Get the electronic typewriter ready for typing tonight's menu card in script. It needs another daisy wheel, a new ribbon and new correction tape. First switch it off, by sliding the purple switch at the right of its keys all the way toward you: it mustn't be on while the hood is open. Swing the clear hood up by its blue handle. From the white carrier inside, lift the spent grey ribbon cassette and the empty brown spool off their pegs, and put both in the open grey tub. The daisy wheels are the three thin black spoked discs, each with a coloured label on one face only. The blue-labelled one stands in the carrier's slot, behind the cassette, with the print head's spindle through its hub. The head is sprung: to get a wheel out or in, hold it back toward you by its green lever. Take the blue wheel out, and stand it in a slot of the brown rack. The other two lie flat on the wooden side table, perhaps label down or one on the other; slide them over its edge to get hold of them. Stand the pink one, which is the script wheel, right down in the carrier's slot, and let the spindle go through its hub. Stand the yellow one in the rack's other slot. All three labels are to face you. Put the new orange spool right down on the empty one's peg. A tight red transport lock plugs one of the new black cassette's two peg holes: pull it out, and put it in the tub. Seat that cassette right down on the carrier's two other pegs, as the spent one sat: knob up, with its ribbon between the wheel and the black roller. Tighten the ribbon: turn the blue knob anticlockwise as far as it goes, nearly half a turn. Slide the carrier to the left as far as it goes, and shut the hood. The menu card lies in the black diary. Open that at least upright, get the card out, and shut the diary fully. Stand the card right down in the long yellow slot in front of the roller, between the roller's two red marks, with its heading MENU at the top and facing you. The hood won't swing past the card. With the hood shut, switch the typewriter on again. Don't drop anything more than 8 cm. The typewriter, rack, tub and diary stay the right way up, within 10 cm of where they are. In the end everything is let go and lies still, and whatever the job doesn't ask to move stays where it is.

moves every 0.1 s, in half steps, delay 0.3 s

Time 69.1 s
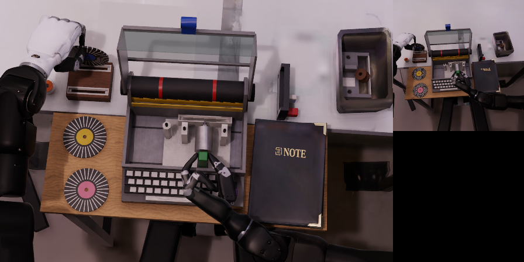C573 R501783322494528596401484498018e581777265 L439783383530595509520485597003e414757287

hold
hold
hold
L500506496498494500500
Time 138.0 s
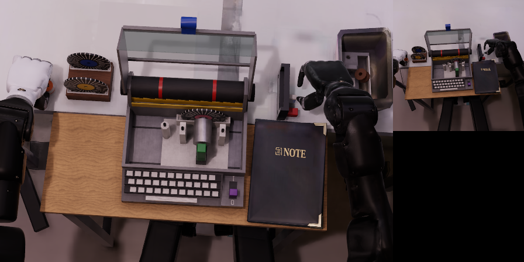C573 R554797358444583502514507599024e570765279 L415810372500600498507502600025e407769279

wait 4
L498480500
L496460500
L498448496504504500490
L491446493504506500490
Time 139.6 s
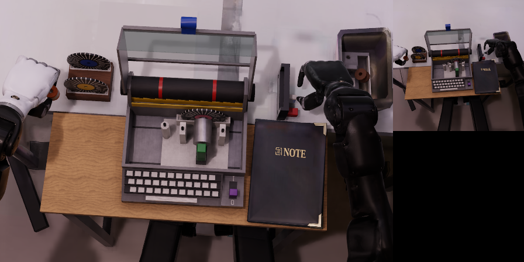C573 R554797358444583502514507599024e570765279 L425784358501600502532497595025e395771272

L544490477500510500490
L556490472500514500490e500494504
L570486467500518498490e502492506
L541490479500510502490
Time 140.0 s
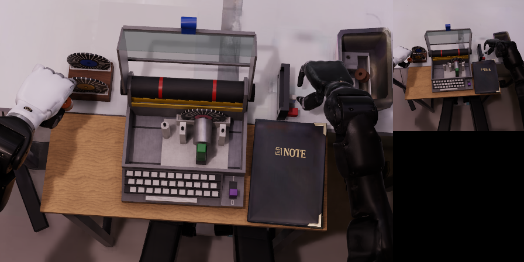C573 R554797358444583502514507599024e570765279 L433781352499600502540498592025e394771272

L541488485502508500490
L559490480500514500490
L574490472500518500490
L551492482500512500490e505488512
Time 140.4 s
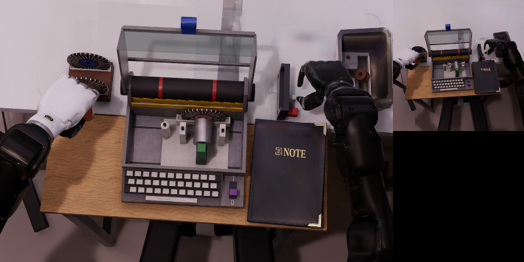C573 R554797358444583502514507599023e570765279 L444779346500600502548498588025e396770273

L551494486500512498490e505484514
L557496488500514500490
L569494485500516500490
L551496488500512500490
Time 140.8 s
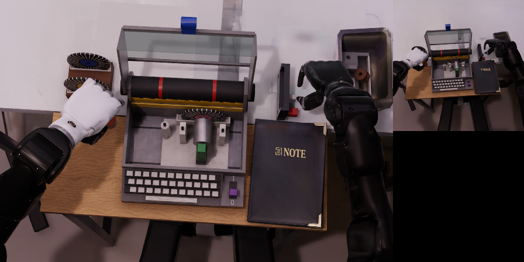C573 R554797358444583502514507599023e570765279 L456779342500600502557499582025e399770275

L550502498498512500490
L552506504496514500490e524480520
L556504504498516498490e524478522
L544502505500512500490
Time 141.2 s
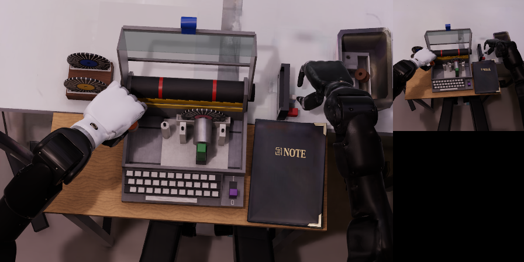C573 R554797358444583502514507599023e570765279 L466778340499600502564499577025e404768278

L526502504498506500490
L523504506498508500490
L521506508498508500490
L519506507498506500490
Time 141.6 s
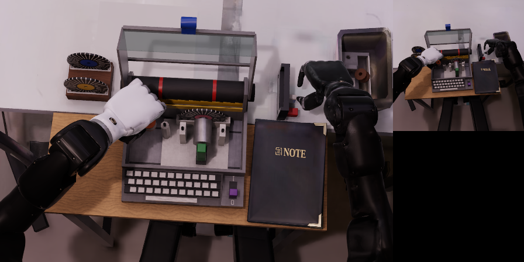C573 R554797358444583502514507599023e570765279 L475780341500600500570500572025e408766281

L516506505498506500490
L516506505498506500490
L514506505498506500490e501482510
L516506505498506498490e499480510
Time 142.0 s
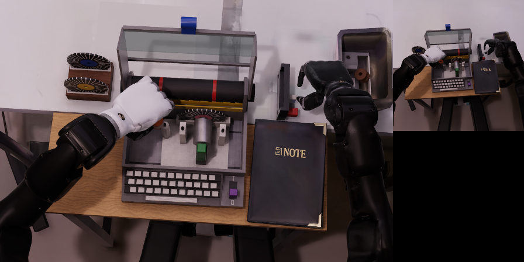C573 R554797358444583502514507599023e570765279 L478781342499600499573501568025e410764283

L509504507
L498500506
hold
hold
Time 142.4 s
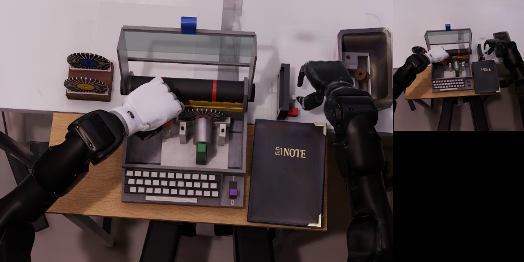C573 R554797358444583502514507599023e570765279 L482783343499600497576502565025e412762284

hold
L494502500502500500490
L490504499
L490506497
L492508497502500502490
L496512496e488496499
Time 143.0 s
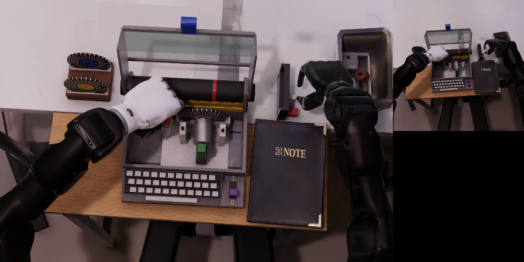C573 R554797358444583502514507599023e570765279 L481782343500600498576501565025e411762284

L498518498e490496499
L496522500
L498518502
L498514502
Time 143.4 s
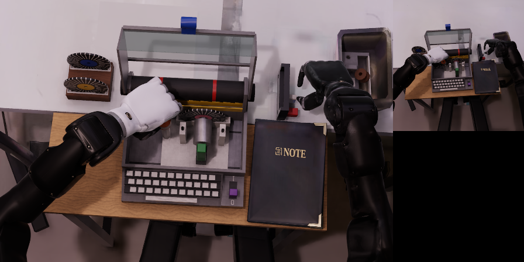C573 R554797358444583502514507599023e570765279 L481784342499600500577501564025e410762284

L498516500
L498518500
L498522498
L498520498e496496500
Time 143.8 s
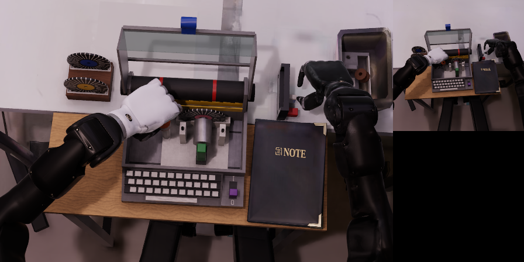C573 R554797358444583502514507599023e570765279 L480786343500600500576500565025e409762283

L498516498e494494502
L500510496
L498506496
L498506496
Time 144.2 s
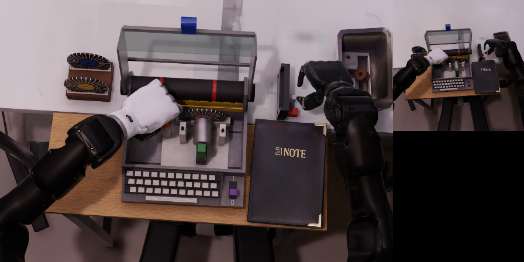C573 R554797358444583502514507599023e570765279 L481788343500600501576500565025e409762283

L498506496
L498506496
L498506496
L498504498
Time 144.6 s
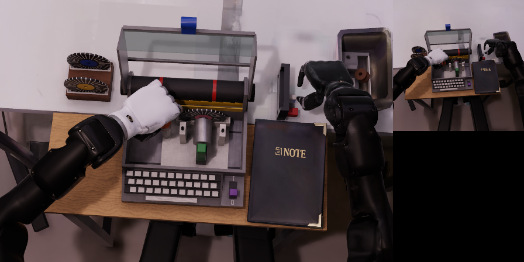C573 R554797358444583502514507599023e570765279 L481788343500600500576500565025e409762283

L498504498
L500504498
L500504498
L498504498
L500504498
L500504498
L500504498
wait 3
L498502498498500500520
L500502498498500500520
L500502498500500500510
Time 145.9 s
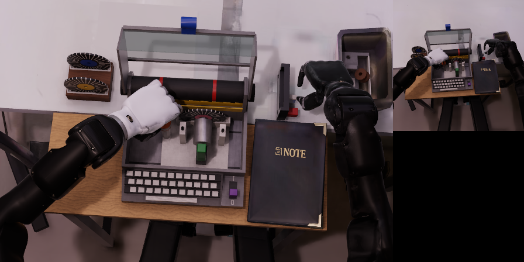C573 R554797358444583502514507599023e570765279 L481788343500600500576500565025e409762283

L503490508
L505488508
L502488506
L502492506
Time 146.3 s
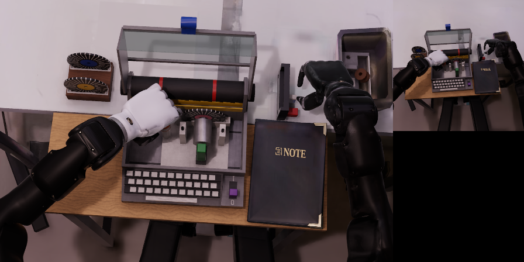C573 R554797358444583502514507599023e570765279 L480790342498600498576503565034e408763283

L502496504
L500496502
L500480502
L502462502
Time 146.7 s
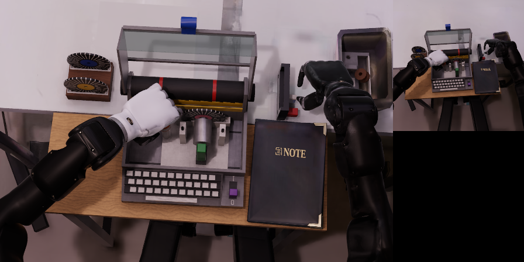C573 R554797358444583502514507599023e570765279 L480790342499600498576502565034e408762283

L502454502
L500454502
L498474502
L498488502
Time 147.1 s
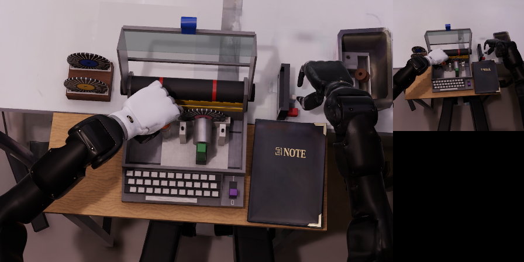C573 R554797358444583502514507599023e570765279 L481785342499600499576502565034e409760284

hold
hold
hold
R494514500494500502500 L469496490510508503505
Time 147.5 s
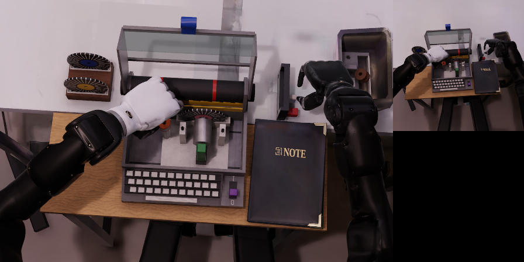C573 R554797358444583502514507599023e570765279 L481781343499600500576501565034e406758284

R486530501486500503500 L442490480524516504505
R486522501490500501500 L449498488518510505500
R488516503 L445508484518510505500
R492520503498498500500 L440504478527518506500
R496518498 L450508482516512505500e438480475
R498508498 L445514482517510507500e434474471
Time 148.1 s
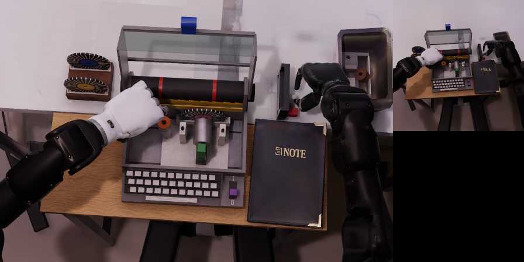C573 R552801359443582498514512598023e567764281 L473779340498599515582493557036e397758280

L436512477525518508500
L450510480517514507500
L442524478515510509500
L440522472523518508500e438474454
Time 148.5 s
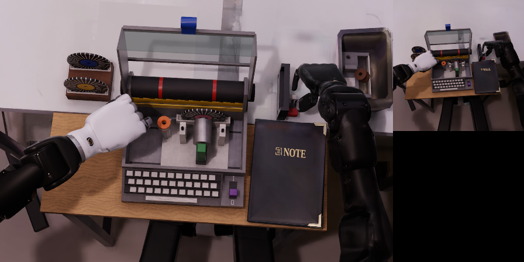C573 R552803359443582497514514598023e567764281 L463778335499595532588486545036e386756275

L450524474514514505500e447466464
L438524479515510509500
L434520477523516508500
L444522478515514507500
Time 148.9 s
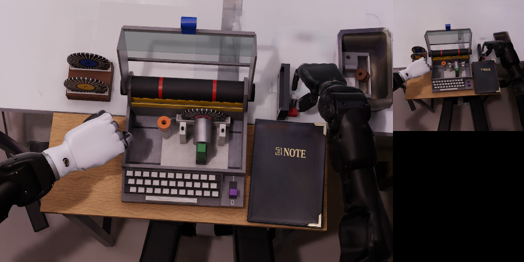C573 R552803359443582497514514598023e567764281 L453782331498590543593485535036e375753267

L438528475511514509500e463466467
L434522473519520509500e461460465
L441516482515514509500
L439514485515512509500
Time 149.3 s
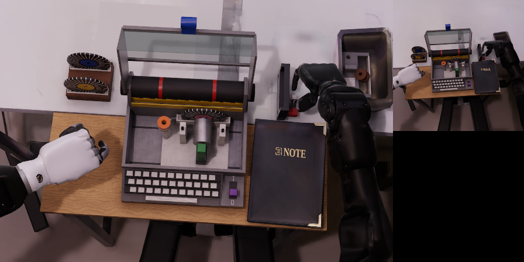C573 R552803359443582496514514598023e567764281 L444784326502583555596483521036e367748260

L436516477519520509500
L444520478513514507500
L441520482511512507500e482476479
L446514480513518507500e487476483
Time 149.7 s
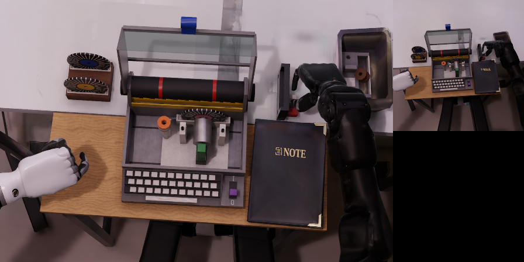C573 R552803359443582496514514598023e567764281 L433786322507574567599487504036e362743254

L445514482513514511500
L463506493508506505500
L473510490504506504500
L475510490506510506500
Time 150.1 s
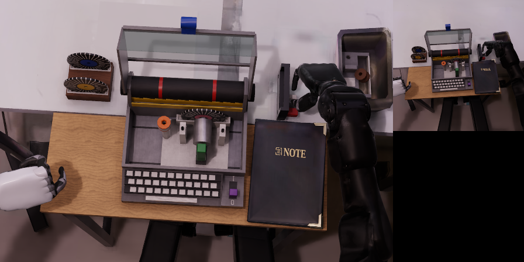C573 R552803359443582496514514598023e567764281 L422789318511568572599492493036e359741250

L473508490506508506500
L475508492504506504500
L479508492502506502500
L483508493502504502500
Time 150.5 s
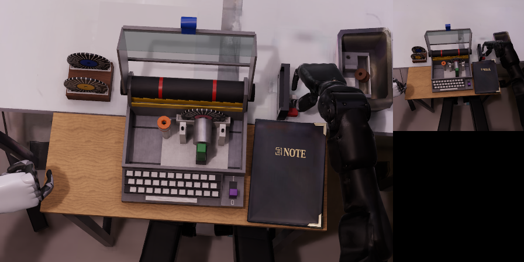C573 R552803359443582496514514598023e567764281 L418790316513565575599495487036e358740248

L483506493504504504500
L483506491504506504500
L485506493
L492506497
